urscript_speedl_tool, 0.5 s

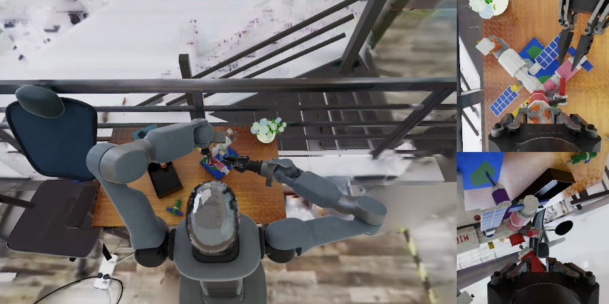R -23 1124 570, -93 20 32, -37 -34 -87, 22. L -100 1090 610, 0 95 30, -1 30 -95, 34. Camera 1370, 0 88 48, 100 0 0

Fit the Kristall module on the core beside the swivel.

speedl(in_tool([0.000, 0.000, 0.000, 0.00, 0.00, 0.00]), a=5) # right
rq_move(199) # right
speedl(in_tool([0.000, -0.018, 0.016, -0.27, 0.00, 0.00]), a=5) # left
rq_move(255) # left
